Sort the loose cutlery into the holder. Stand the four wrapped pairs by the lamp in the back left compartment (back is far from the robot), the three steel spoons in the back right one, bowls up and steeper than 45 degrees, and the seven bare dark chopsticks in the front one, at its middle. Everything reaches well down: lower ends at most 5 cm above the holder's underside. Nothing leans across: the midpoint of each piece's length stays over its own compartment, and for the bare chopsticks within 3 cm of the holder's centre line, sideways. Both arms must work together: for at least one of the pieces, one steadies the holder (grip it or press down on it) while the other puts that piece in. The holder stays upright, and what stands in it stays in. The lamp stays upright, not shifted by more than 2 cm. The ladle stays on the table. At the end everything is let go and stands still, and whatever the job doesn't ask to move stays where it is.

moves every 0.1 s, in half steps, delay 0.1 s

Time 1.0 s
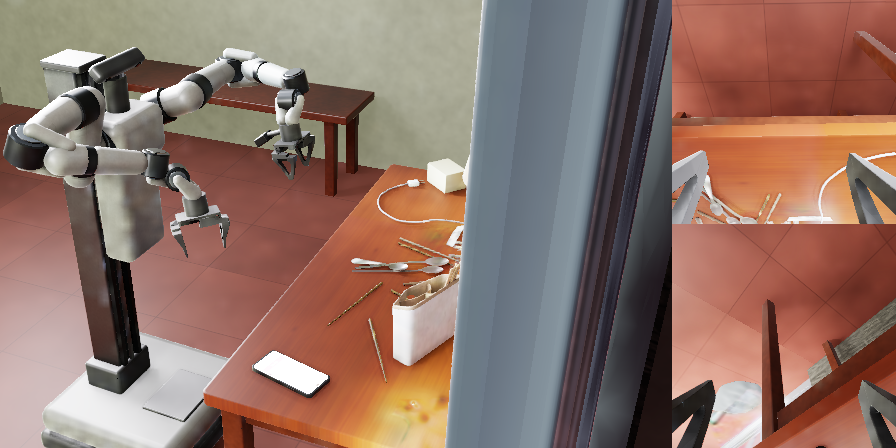C529 R424756690516597484593491536089e338676662 L477744773517598493541499591089e425695845

R523426516481444491500 L505484498
R523428522481444493500 L501490497
R522432519481444493500 L503490497
R519436518481446493500 L504490498
R517440519484450494500e498472521 L504492498
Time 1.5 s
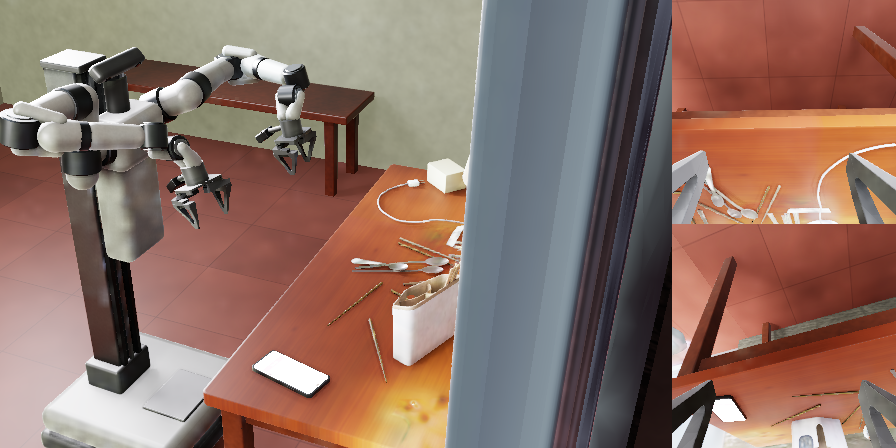C529 R428739696531593481561496579089e335668667 L478742773518598493541499591089e425693845

R513456514489466494500e500474520 L502494499
R512468512491478495500 L501496497e497486497
R506488508496488500500 Le498486496
R503496503 L505494502
L505496502
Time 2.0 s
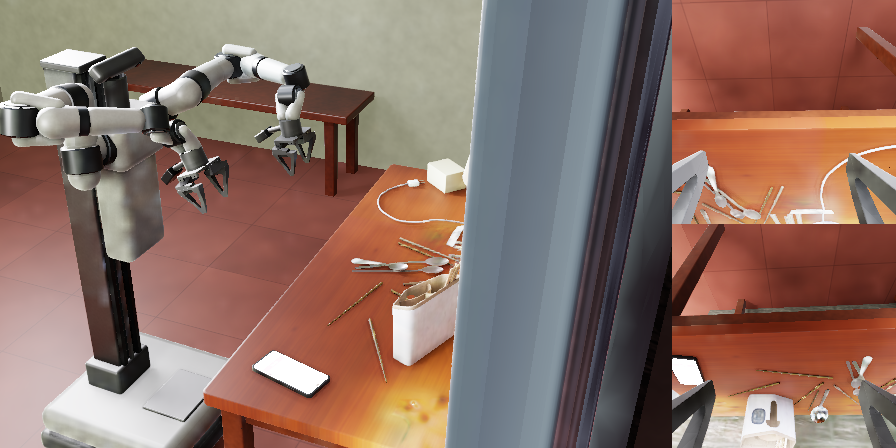C529 R430731698538591482542500591089e334664669 L477741772518598491542500591089e424692845

hold
hold
hold
hold
B505499500
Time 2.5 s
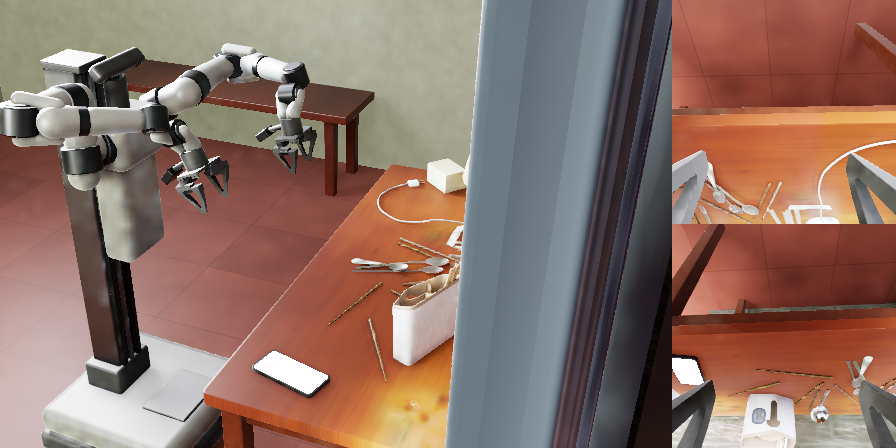C529 R430731698538591482542500591089e334664669 L478741773519598492542500591089e425691845

B509497500
B514496500
B517495500
B518495500
B518495500
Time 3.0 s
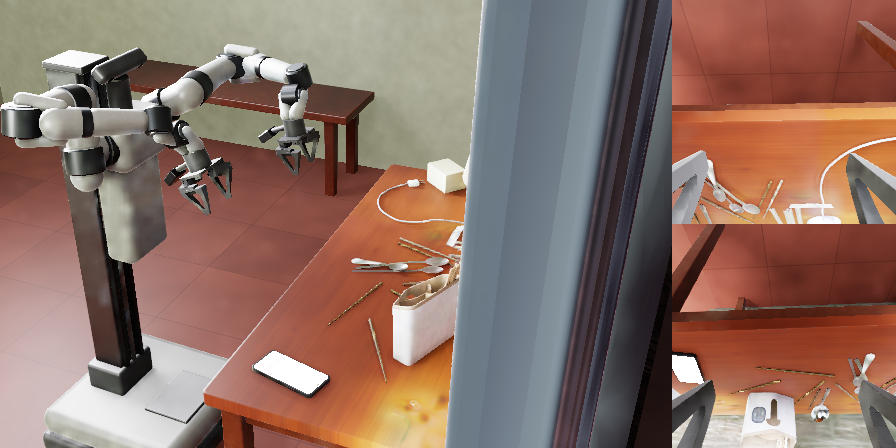C529 R433731696538591482542501591089e337664667 L481741771519598492542500591089e427691843

B518495500
B518495500
B518495500
B518495500
B518495500
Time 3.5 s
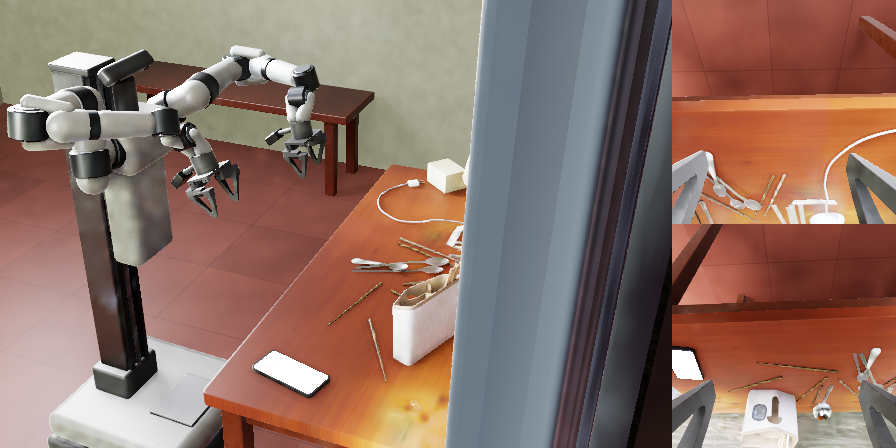C529 R438731692538591482542501591089e341664664 L485741767519598492542500591089e432691839

B518495500
B518495500
B518495500
B518495500
B518494500
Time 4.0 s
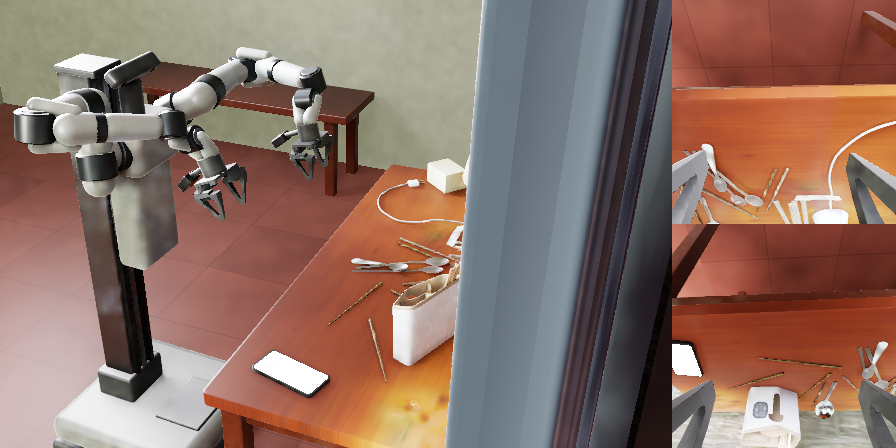C529 R442730688538591482542501591089e346664660 L490741763519598492542500591089e436691835

B518494500
B518494500
B518495499
B518495500
B518495500
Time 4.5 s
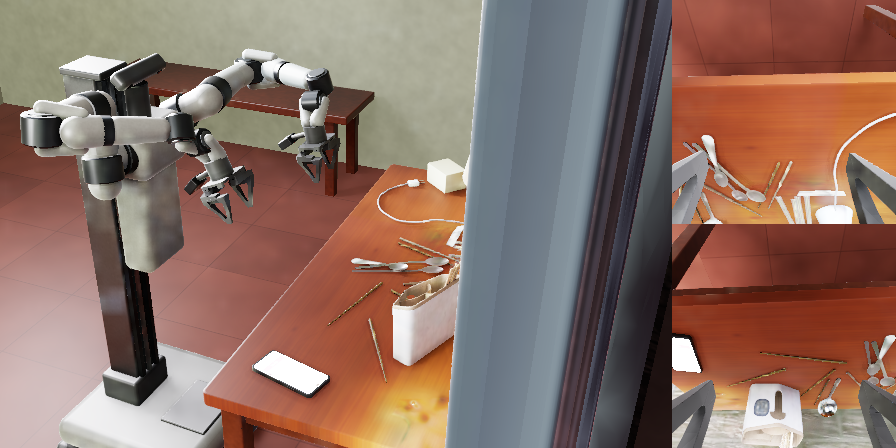C529 R447731684538591482542501591089e351664656 L495741759519598492542500591089e441691831

B518495500
B518495500
B518495500
B518495500
B518495500
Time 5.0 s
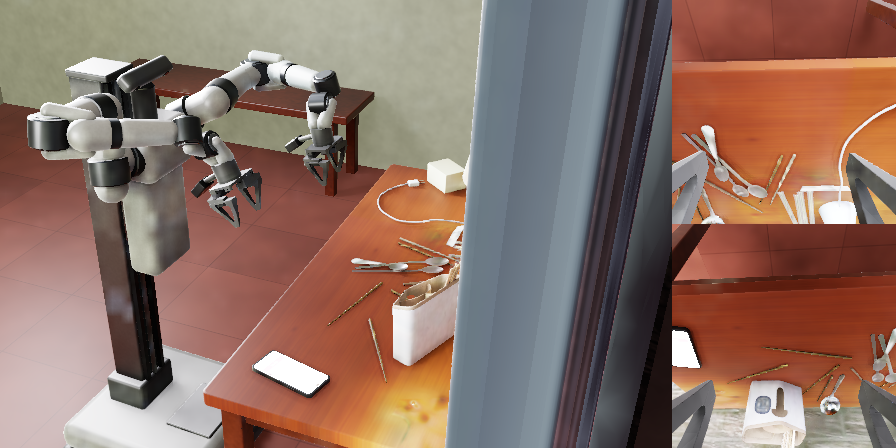C529 R452731680538591482542501591089e356664652 L499741755519598492542500591089e446691828

B518495500
B518495500
B518495500
B518495500
B518495500
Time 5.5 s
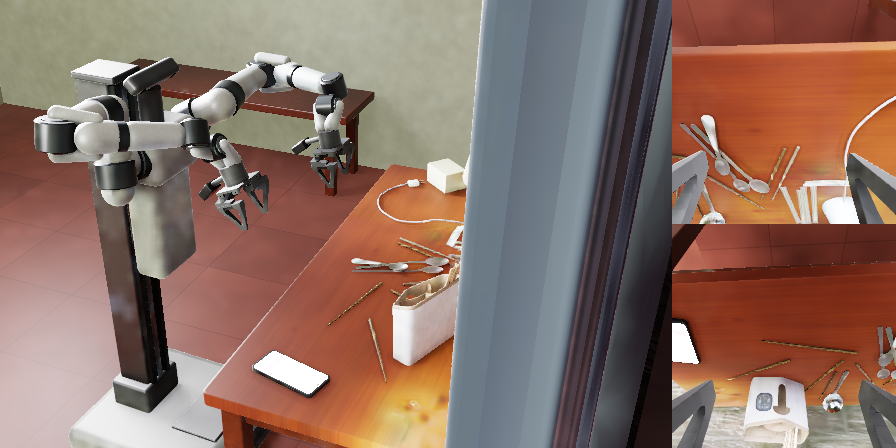C529 R456731677538591482542501591089e360664648 L504741752519598492542500591089e451691824

B518494500
B518494500
B518494500
B518495500
B518495500
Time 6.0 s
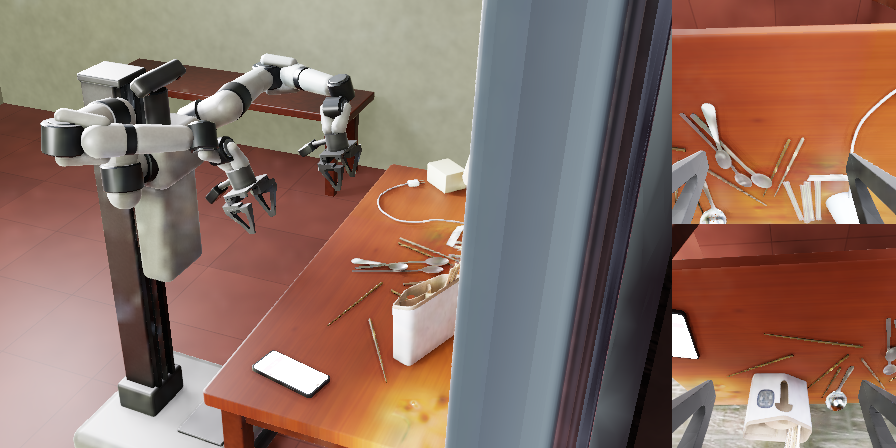C529 R461730673538591482542501591089e365664644 L509741748519598492542500591089e455691820

B518495500
B518495500
B519495500
B519495500
B518495500
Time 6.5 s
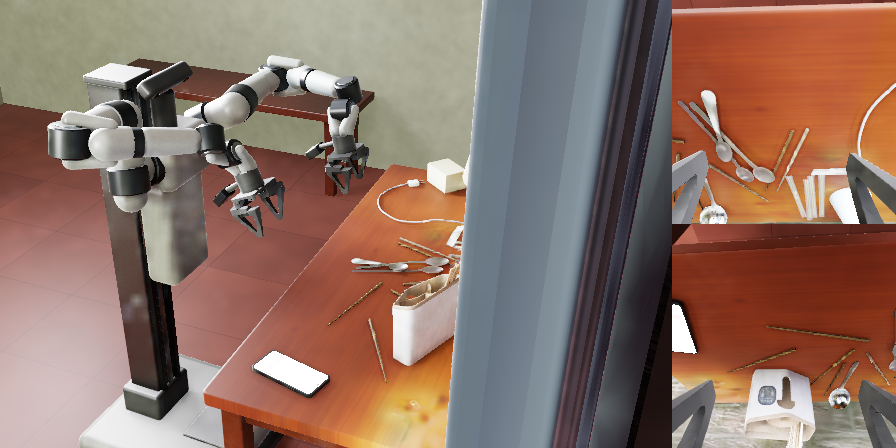C529 R466730669538591482542501591089e370664641 L514741744519598492542500591089e460691816

B518495500
B518495500
B518495500
B518495500
B518495500
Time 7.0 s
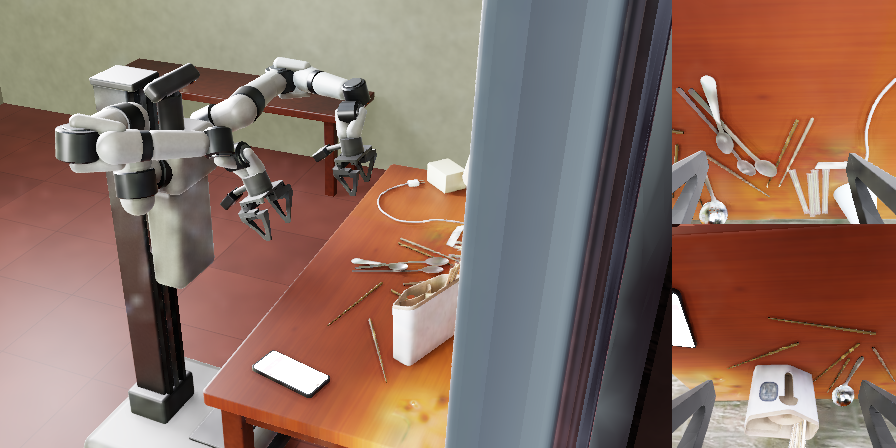C529 R471730665538591482542501591089e375664637 L518741740519598492542500591089e465691812

B518495500
B518495500
B518494500
B518494500
B518494500
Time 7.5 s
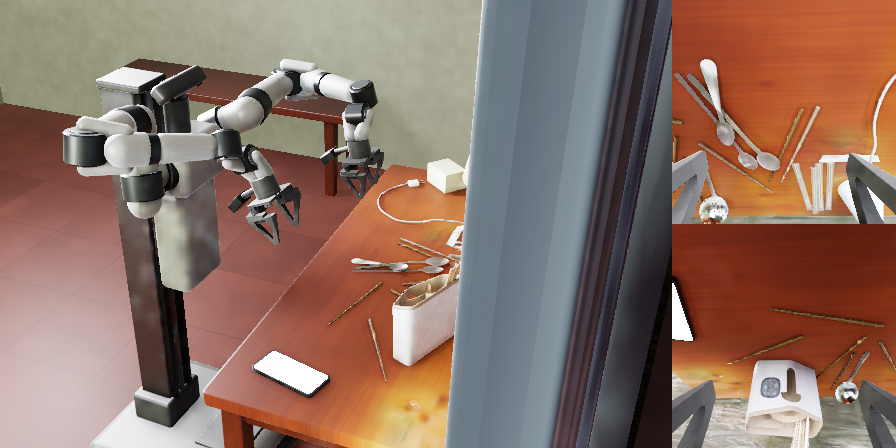C529 R475730661538591482542501591089e379664633 L523741736519598492542500591089e469691808

B518495500
B518495500
B518495500
B518495500
B518495500
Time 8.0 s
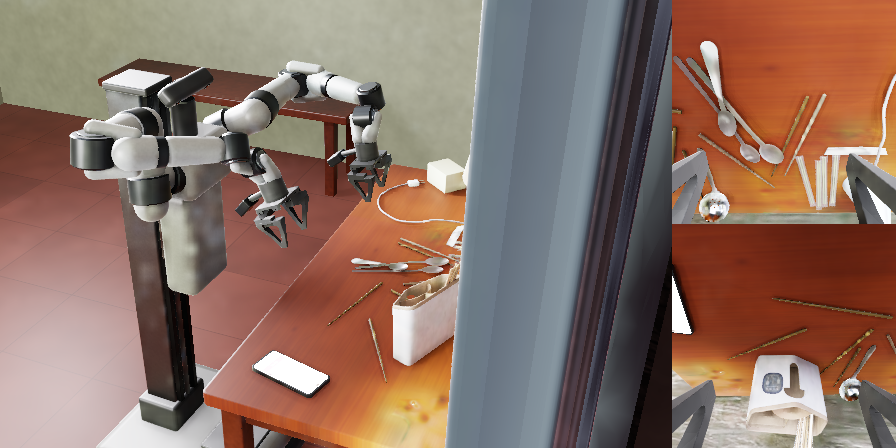C529 R480730657538591482542501591089e384664629 L528741732519598492542500591089e474691805

B518495500
B518495500
B518495500
B518495500
B518495500
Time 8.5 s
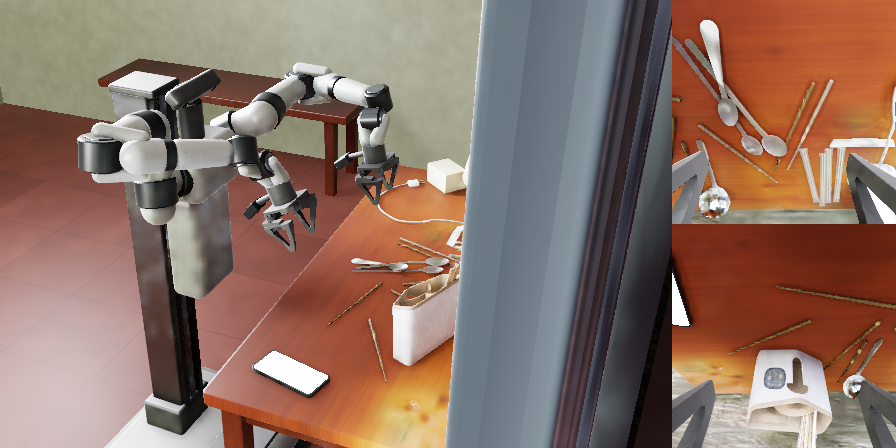C529 R485730654538591482542501591089e389664625 L533741728519598492542500591089e479691801

B518495500
B518495500
B518495500
B518495500
B518495500
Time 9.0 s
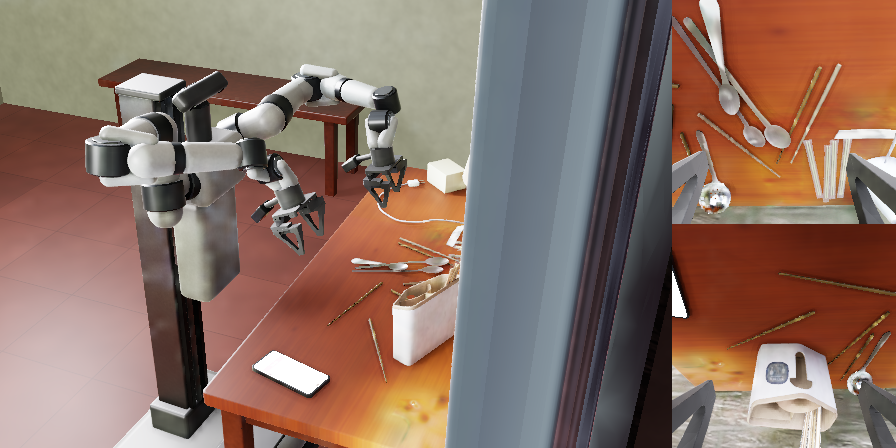C529 R490730650538591482542501591089e393664621 L537741725519598492542500591089e484691797

B518494500
B518494500
B518494500
B518495500
B519495500
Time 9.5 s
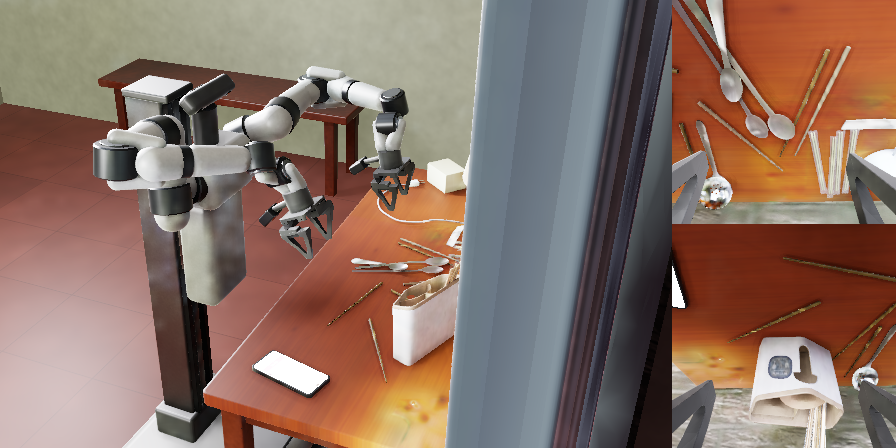C529 R494730646538591482542501591089e398664618 L542741721519598492542500591089e488691793

B514496500
B509497500
hold
hold
hold
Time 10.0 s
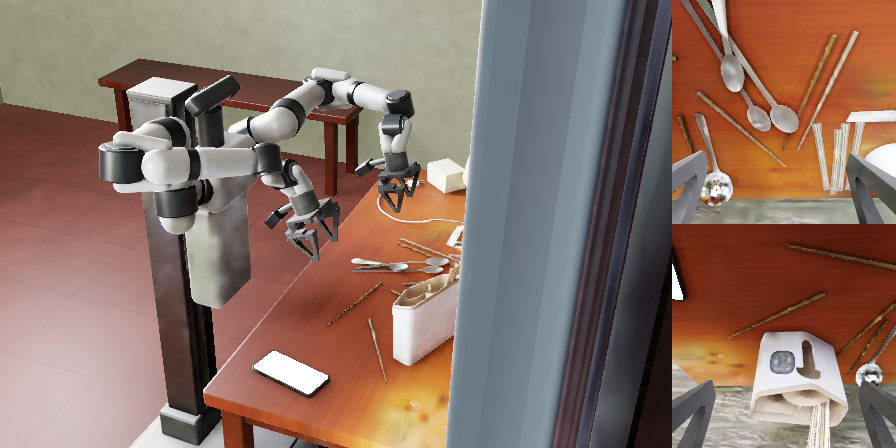C529 R497730643538591482542501591089e402664615 L545741718519598492542500591089e492692790

hold
R513502490499502498500 L510512498499496498493
R528502479498506496500 L522524495498494496493
R559506451498516495480 L550556489495486489475
R585508431497524493480 L571582483493480485478
R601512417497528493474 L579602480491478484465
R605514416495530494484 L586606477490478483476
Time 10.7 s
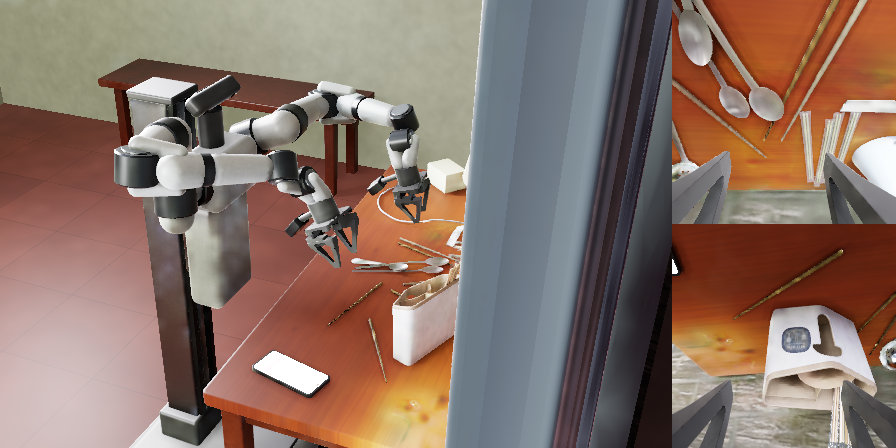C529 R511731633540589476552500585063e410666613 L558752717531595493532497595053e495703789

R599516418495528494477 L584592486490482487477
R592516428495524494486 L576576494492486493489
R565512449496518495488 L572554509496492495492
R541510469498512496500 L562542511
R517506488 L551522512
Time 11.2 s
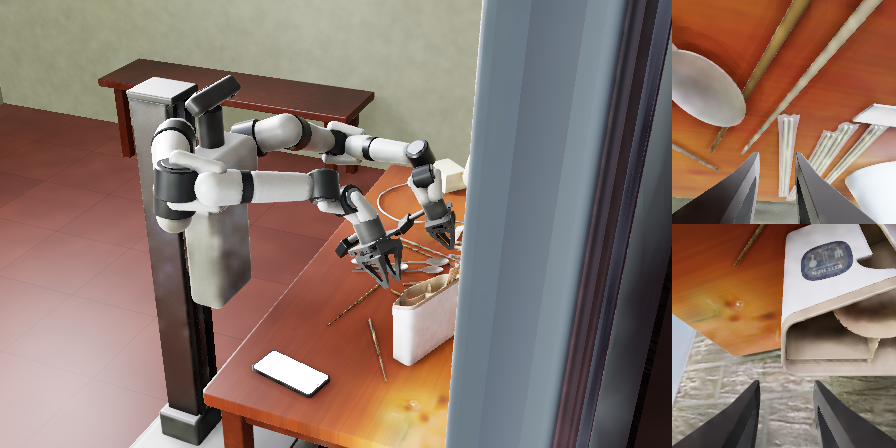C529 R532733615539585465568499573032e428671610 L579773719541591494518498598022e499726781

R507502492 L538512507
R502500495 L517504499
R502500495 L504500494
R500500496 L499500494
R500498496 L498498495
